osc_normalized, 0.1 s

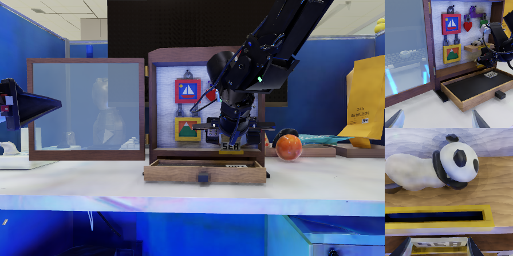R 540 -109 70, 86 -8 -51, -9 -100 0, 45. L 333 206 148, 81 -59 6, -59 -81 1, 55. Camera -39 -17 124, 100 0 -3, 0 -100 0

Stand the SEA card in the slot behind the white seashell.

[0.002, 0.001, 0.005, 0.006, -0.009, -0.001, -0.45, 0.000, 0.000, 0.000, 0.000, 0.000, 0.000, -0.28]
